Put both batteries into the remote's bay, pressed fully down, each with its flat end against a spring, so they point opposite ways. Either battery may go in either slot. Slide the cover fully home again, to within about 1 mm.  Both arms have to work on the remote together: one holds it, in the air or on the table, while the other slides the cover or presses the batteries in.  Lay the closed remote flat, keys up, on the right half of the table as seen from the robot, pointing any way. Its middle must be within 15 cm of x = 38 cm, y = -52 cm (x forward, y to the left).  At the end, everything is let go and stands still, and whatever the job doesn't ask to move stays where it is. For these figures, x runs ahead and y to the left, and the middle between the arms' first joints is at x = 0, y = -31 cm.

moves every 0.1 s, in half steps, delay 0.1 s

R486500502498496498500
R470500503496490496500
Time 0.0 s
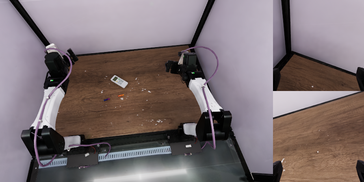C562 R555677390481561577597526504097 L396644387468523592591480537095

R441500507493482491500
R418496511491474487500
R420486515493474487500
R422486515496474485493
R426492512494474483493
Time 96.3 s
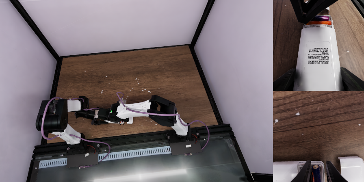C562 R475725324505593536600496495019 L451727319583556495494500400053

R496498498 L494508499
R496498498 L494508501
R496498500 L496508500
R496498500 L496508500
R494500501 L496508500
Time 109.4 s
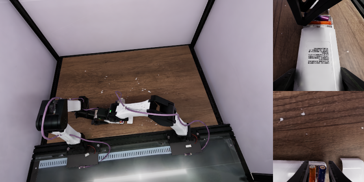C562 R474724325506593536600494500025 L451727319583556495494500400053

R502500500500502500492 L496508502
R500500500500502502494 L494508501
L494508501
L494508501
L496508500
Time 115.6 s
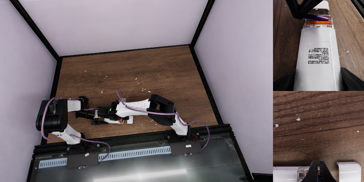C562 R475724327507593536600493498004 L451727319583556495494500400053

R495504469498490498500 L496508502
R495504469496492498500 L496508502
R495504471496492498500 L494508501
R497506472494494499500 L494508501
R497506473494494499500 L496508502
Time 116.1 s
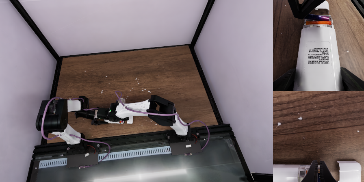C562 R474724326507592538600493499004 L451727319583556495494500400053

R497506473494494499500 L496508500
R497506473494494499500 L496508502
R499506476494494499500 L494508501
R499506478492496499500 L496508502
R500506482492498499500 L496508502
R502506486492498499500 L496508502
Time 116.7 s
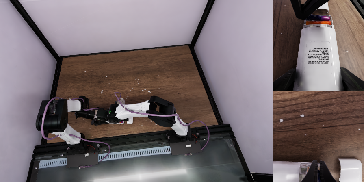C562 R474723325507592539600492501004 L451727318583556495493500400053

R502506486492498499500 L494508503
R503504492 L496508504
R502502502 L496508504
R502500514 L496508502
R502500514 L496508504
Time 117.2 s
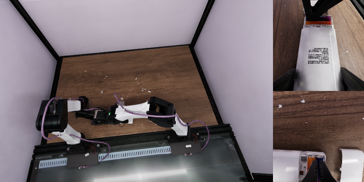C562 R474724321506594534600492503004 L451727318583556494493500400053

R502500514 L496508504
R503500510 L496508504
R503500510 L494508503
R503500510 L494508503
R503500510 L496508504
R503500510 L496508502
R504500504504500498496 L496508502
R502500500 L496508504
R502502498 L496508504
R502504498 L496508504
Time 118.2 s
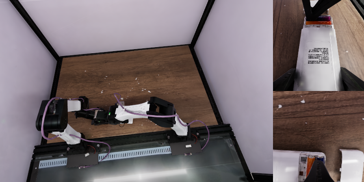C562 R474725321506594534600492503000 L451727318583556494493500400053

R502506496502498496500 L494508503
R502508496 L496508504
R502508496 L496508504
R502508496 L496508502
R502508496 L496508504
R502508496 L496508504
R502508496 L496508504
R502508496 L494508503
R502508498 L494508503
R504508500 L496508504
R504508500 L496508502
R504506498 L496508502
R502506498 L496508504
R502506498 L496508504
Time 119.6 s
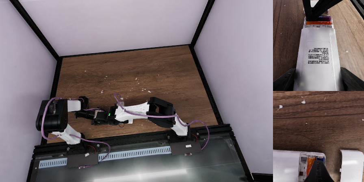C562 R474725321507593536600491504000 L451727318583556494493500400053

R502506498 L496508504
R502506496 L496508504
R500506496 L496508504
R502506496 L494508503
R502488496 L494508503
R500470496 L496508504
R502446496494496501500 L496508502
R507420495492490501500 L496508502
R511420493485476506500 L496508504
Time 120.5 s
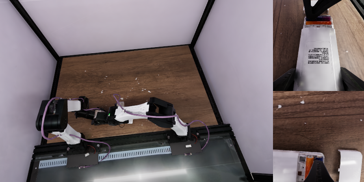C562 R475724321509593537599489505000 L451727318583556494494500400053

R505420494480464516500 L496508504
R504424496477456526527 L496508504
R502434498477450530527 L496508504
R493446495480446534540 L496508504
R485452492482444536540 L496508504
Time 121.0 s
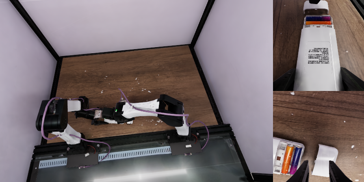C562 R483720320505596528596488526029 L451727318583556494494500400053

R481454492485442541540 L494508503
R474452495489442543523 L494508503
R472450497493442547507 L496508504
R468450498497442548500 L496508502
R468450496501440548500 L496508502
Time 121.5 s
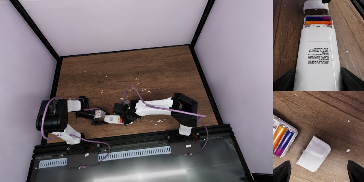C562 R488721319489598517584500555073 L451727318583556494494500400053

R466450498502440551500 L496508504
R466450498506440551500 L496508504
R464450500510442553500 L496508504
R462448502514442554500 L494508503
R462448502516442554500 L496508504
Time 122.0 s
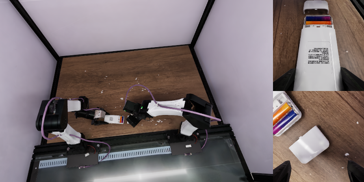C562 R493723317472595510562510578073 L451727318583556494494500400053

R459446503520442555500 L496508504
R459446503522444557500 L496508502
R459446503526444557500 L496508504
R459444505526448555500 L496508504
R453440507522458551500 L496508504
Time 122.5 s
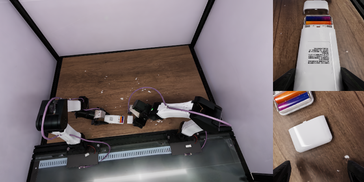C562 R497726317456590505535512593073 L451727318583556494494500400053

R451438508525460549500 L494508503
R453438507525460549500 L494508503
R459440507525464547500 L496508504
R459438507521468545500 L496508502
R457438509521472543500 L496508502
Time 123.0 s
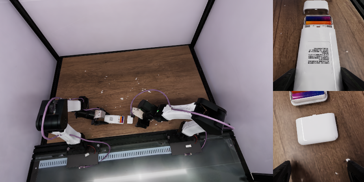C562 R498728316445583503515506599073 L451727318583556494494500400053

R455436509516478538500 L496508504
R455436509512484536500 L496508504
R455436507508488533500 L496508504
R457438507507490531500 L496508504
R461440508507492529500 L496508504
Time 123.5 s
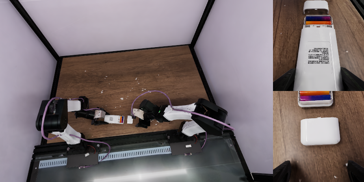C562 R497728316440580502507502600073 L451727318583556494494500400053

R461440510507494527500 L496508504
R465444508505494525500 L494508503
R473460505504496519500 L494508503
R481476504501498510500 L496508504
R487486505 L496508502
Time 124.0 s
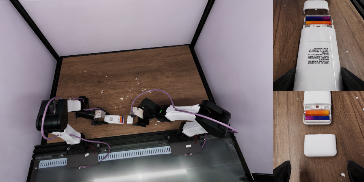C562 R493721317432573502504501600073 L451727318583556494494500400053

R494492503 L496508502
R496496504 L496508504
L496508504
L496508504
L494508503
R490514503500502498496 L496508504
R481524504 L496508504
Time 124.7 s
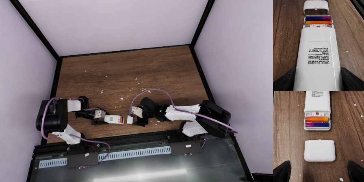C562 R492720317430571502503500600073 L451727318583556494494500400053

R475530503 L496508504
R475528503 L496508504
R474518501 L496508504
R473512503 L496508504
R477512503 L494508503
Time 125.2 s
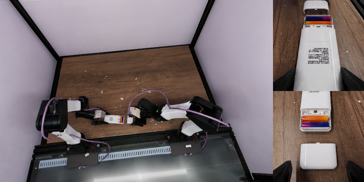C562 R489724318431572501503501600071 L451727318583556494494500400053

R484512502 L494508503
R486514500 L496508504
R484516498 L496508502
R486514496 L496508502
R492510497 L496508504
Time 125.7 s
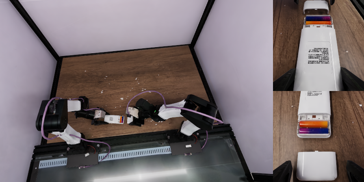C562 R486726318430572501503501600071 L451727318583556494494500400053

R496506498 L496508504
R498504498 L496508504
R498506498 L494508503
R498506498 L496508504
R498506498 L496508504
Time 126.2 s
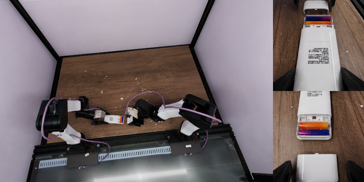C562 R485726318430571502503501600071 L451727318583556494494500400053

R500506498 L496508502
R500504500 L496508504
L496508504
L496508504
L494508503
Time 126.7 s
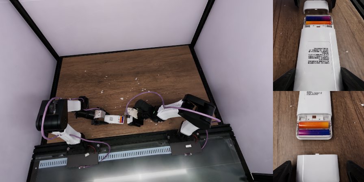C562 R485727318430572503504500600071 L451727318583556494494500400053

L494508503
L496508504
R500500500500500500469 L496508502
R500500498500500500469 L496508502
R500500498500500500480 L496508504
R500500500500500500488 L496508504
R502500500500502500488 L496508504
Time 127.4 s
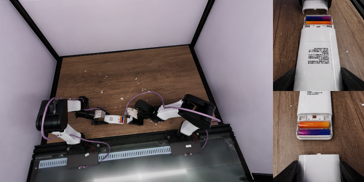C562 R485727318431572503504500600053 L451727318583556494494500400053

R502500500500502500488 L494508503
R502486500 L496508504
R502472500 L496508504
R496456498494500499490 L496508502
R492442497488502499490 L496508504
R484450496480502496490 L496508504
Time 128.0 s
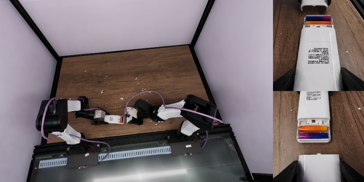C562 R484723319430571503505500600053 L451727318583556494494500400053

R483468492471502493490 L496508504
R479490490469500490490 L494508503
R477506489469500490490 L494508503
R489518491473500491490 L496508504
R495522491479500492490 L496508502
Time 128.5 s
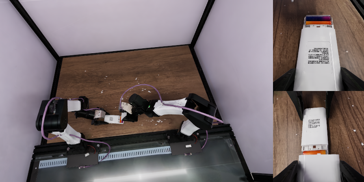C562 R476716320429570498507510599053 L451727318583556494494500400053

R495520491485498494490 L496508502
R494516495489498495490 L496508504
R496516496490498497490 L496508504
R496516496492498499490 L496508504
R498512496494498499490 L494508503
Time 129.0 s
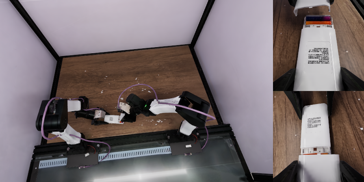C562 R474719319431573494507515599053 L451727318583556494494500400053

R498512496 L496508504
R500512496 L496508504
R502510496 L496508502
R507514495 L496508504
R511516493 L494508503
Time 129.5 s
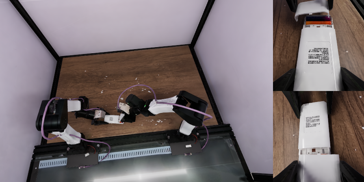C562 R473721320431572494508516598053 L451727318583556494494500400053

R515518492 L496508504
R517520490494498497490 L496508504
R519520490494498497490 L496508502
R517518490494498497490 L496508504
R517518490494498497490 L496508504
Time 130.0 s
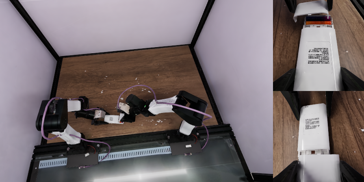C562 R473721320430571494507515599053 L451727318583556494494500400053

R517518490494498495490 L496508504
R515516492494498495490 L494508503
R508508497 L494508503
R506504499 L496508504
R506504501 L496508502
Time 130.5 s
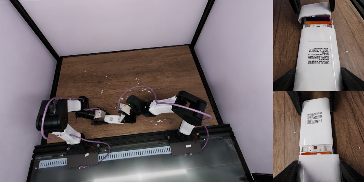C562 R474723319431572492507517598053 L451727318583556494494500400053

R506504501 L496508502
R504504500 L496508504
R502502498 L496508504
R502502498 L496508504
R502502498 L496508504
L496508504
L496508504
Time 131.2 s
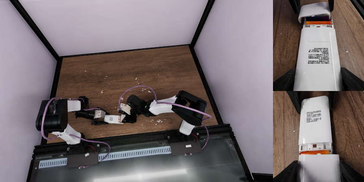C562 R475723319431572492507518598053 L451727318583556494494500400053

L494508503
L494508503
L496508504
R502500498 L496508502
R504502496498500498490 L496508502
R505502493 L496508504
R505502489 L496508504
R504502486502500498490 L496508504
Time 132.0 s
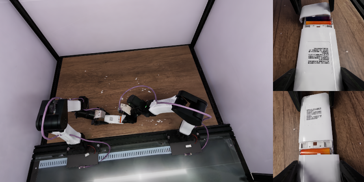C562 R475724319432573491507518598053 L451727318583556494494500400053

R504502484 L496508504
R501500488508500499490 L496508504
R501502488510500499490 L496508504
R501502488512500499490 L494508503
R501504488514500498490 L494508503
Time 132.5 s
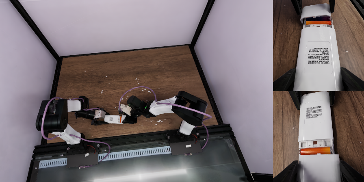C562 R476724318432573493508516598053 L451727318583556494494500400053

R503504488514500498490 L496508504
R505506489517498496490 L496508502
R505508489517498496490 L496508504
R505510489517498496490 L496508504
R506512487517498496490 L496508504
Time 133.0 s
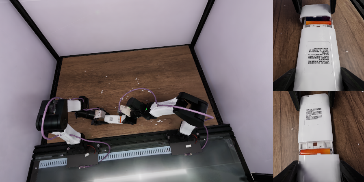C562 R475724318432574499508509599053 L451727318583556494493500400053

R504512486519496496490 L496508504
R503514490515496496490 L494508503
R501516492511496495490 L496508504
R501516492509496495490 L496508504
R501516492507498495490 L496508502
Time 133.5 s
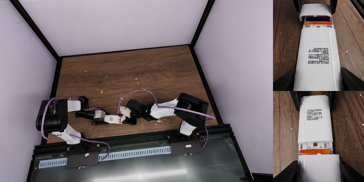C562 R475723318432573503508503600053 L451727318583556494493500400053

R501516492507498495490 L496508504
R501516492506498497490 L496508504
R501516492504498496490 L496508504
R501516492504498496490 L496508504
R501516492504498496490 L496508504
R501516492505498494490 L496508504
R501516492504498496490 L494508503
R503516492504498496490 L494508503
R503516492 L496508504
R503516492 L496508502
R503516492503498494490 L496508502
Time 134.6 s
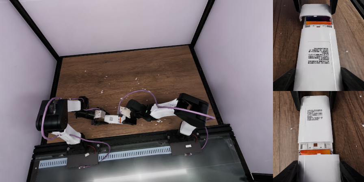C562 R475723318432573504507501600053 L451727318583556494493500400053

R503508494502500496490 L496508504
R500498496 L496508504
R500488498498500498490 L496508504
R500476500496500500490 L496508504
R498474502486500502490 L496506504
R498472504475500503490 L496508504
R496472502469500507490 L496508504
R494470503465500508490 L496508504
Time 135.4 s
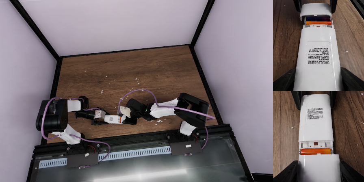C562 R476723318433574500507506600053 L451727318583556494493500400053

R488476503471502507490 L496508504
R486482500479502506490 L494508503
R486488498485500504490 L494508503
R490490501490502503490 L496508504
R490490503492502503490 L496508502
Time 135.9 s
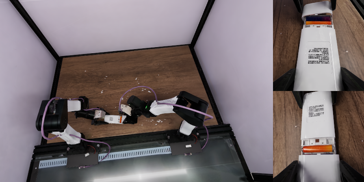C562 R476724317433574491506518598053 L451727318583556494493500400053

R489490505492504503490 L496508502
R489494505492504501490 L496508504
R491494505492504501490 L496508504
R491492505494504501490 L496508504
R495492506494504501490 L496508504
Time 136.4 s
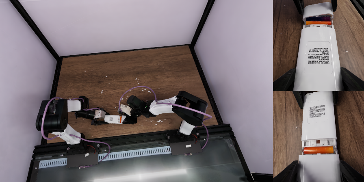C562 R476724317433574490506519598053 L451727318583556494493500400053

R495492506494504501490 L496508504
R495492506494504501490 L496508504
R495494506494502501490 L494508503
R495494506 L496508504
R498494504 L496508504
R498494502 L496508504
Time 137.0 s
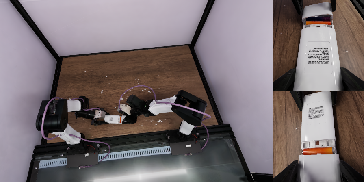C562 R476724318433574489507522597053 L451727318583556494493500400053

R496494502 L496508504
R494492501 L494508503
R494492501 L496508504
R496494502 L496508504
R496494502 L496508504
R498496502 L496508504
R498496502 L496508504
R498496502 L496508504
R498496502 L496508504
R498496498 L494508503
R499496494 L494508503
R499498492504500502490 L496508504
R499498490508498503490 L496508502
R499500490512498503490 L496508502
R503502492514500502490 L496508504
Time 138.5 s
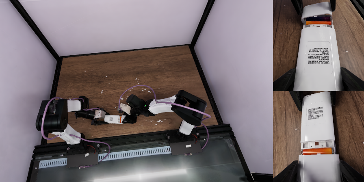C562 R475724318433573489507522597053 L451727318583556494493500400053

R505504491516500500490 L496508504
R509506493518500498490 L496508504
R509504495520500500490 L496508504
R509506495520500500490 L496508504
R509506495520500500490 L496508504
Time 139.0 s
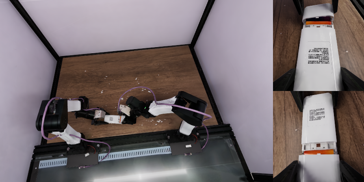C562 R475724317433574493507516598053 L451727318583556494493500400053

R506506497520500498490 L496508504
R506506497520500498490 L494508503
R506506497520498498490 L494508503
R508506497520498500490 L496508504
R508506497522498501490 L496508502
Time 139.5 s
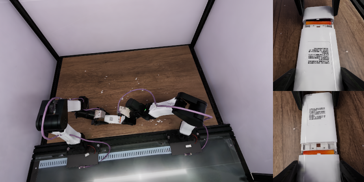C562 R474725317433574498507508599053 L451727318583556494493500400053

R508506499518500500490 L496508504
R506504501514500500490 L496508504
R508504501510500499490 L496508504
R508504501510500499490 L496508504
R506504499508500499490 L496508504
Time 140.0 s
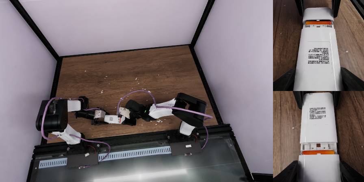C562 R474725317433574501506503600053 L451727318583556494493500400053

R506504499508500499490 L496508504
R506504499508500499490 L496508504
R506504499508500499490 L494508503
R508504499508500499490 L494508503
R506502501 L496508504
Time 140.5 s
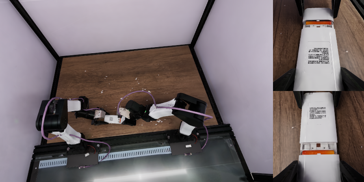C562 R474725317433574503506501600053 L451727318583556494493500400053

R506502501 L496508502
R504502500 L496508502
R504502500 L496508504
L496508504
L496508504
L496508504
L496508504
L496508504
R494502499 L496508504
R486502500 L494508503
R478502501 L494508503
R472502501498502498490 L496508504
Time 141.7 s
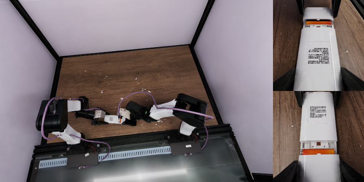C562 R475725317433574505506499600053 L451727318583556494493500400053

R474502501 L496508502
R472502503 L496508504
R473504503 L496508504
R474504501 L496508504
R472504503 L496508504
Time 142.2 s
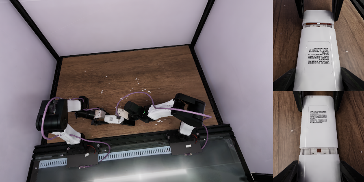C562 R472725317434575505505497600053 L451727318583556494493500400053

R472504503 L496508504
R472504503 L496508504
R473504503 L496508504
R478504501 L494508503
R478502501 L494508503
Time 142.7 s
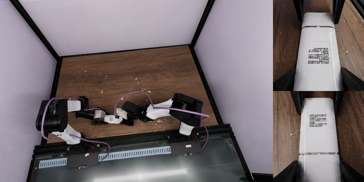C562 R471725317434575505506499600053 L451727318583556494493500400053

R478502501 L496508504
R478502501 L496506502
R480502502 L496508502
R484502502 L496508504
R484502502 L496508504
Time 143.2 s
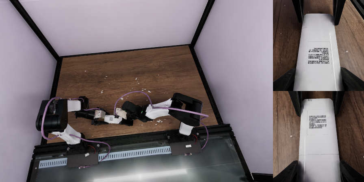C562 R470725317435576505507500600053 L451727318583556494493500400053

R484502502 L496508504
R484502502 L496508504
R484502502 L496508504
R484502502 L496508504
R484502502 L496506504
R484502502 L496508504
R484502502 L496508504
R484502502 L496508504
R484502502502498502523 L496508504
R484502502502498502523 L496508504
R484502502502498502519 L494508503
R486494500 L496508504
R488488501 L496508504
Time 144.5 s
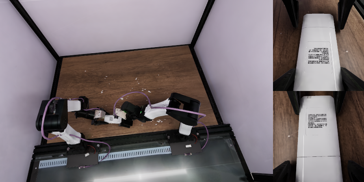C562 R469727317436576505507499600074 L451727318583556494493500400053

R492490499 L496508504
R496494500 L496508504
R515486496 L496508504
R529474495 L496508504
R551454494498500500500 L496500504502500504490
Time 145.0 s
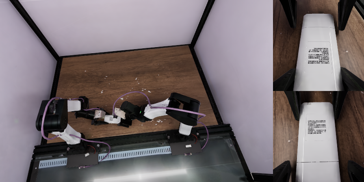C562 R468725318434575505506498600074 L451727318583556494493500400053

R573442492 L496492504502500502490
R592444488495502491500 L496484502500500500490
R582474491493502487500 L498484502
R589486498495500487500 L501462506498498496490
R596492503499496488500 L504438515497494490490
